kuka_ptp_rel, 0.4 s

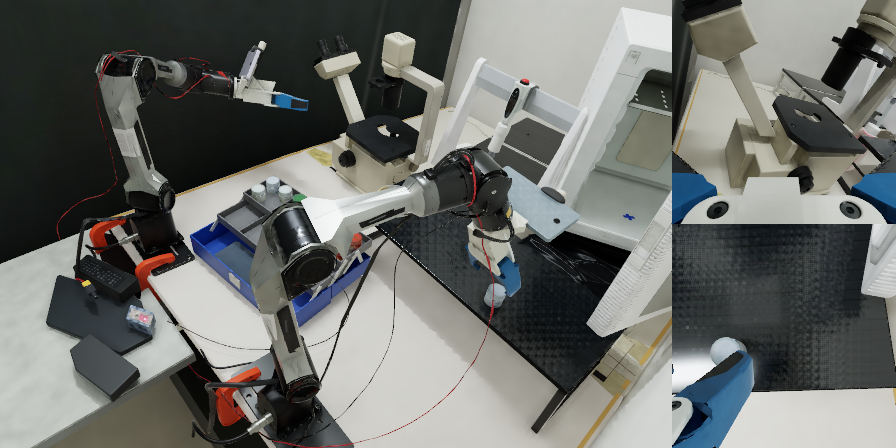R joints -20 81 -85 0 65 127, 367 -388 223, 49 -7 -87, -10 -99 3, 58. L joints 35 90 -55 -90 60 -128, 457 306 218, 86 -48 -16, -38 -83 42, 59. Camera -255 -626 849, 50 54 -67, 77 -63 7

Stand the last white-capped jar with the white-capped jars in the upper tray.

R: PTP_REL {A1 -0.34, A2 1.82, A3 0.11, A4 0.44, A5 -0.10, A6 -0.27}
R: GRIP(58.4)
L: GRIP(60.0)
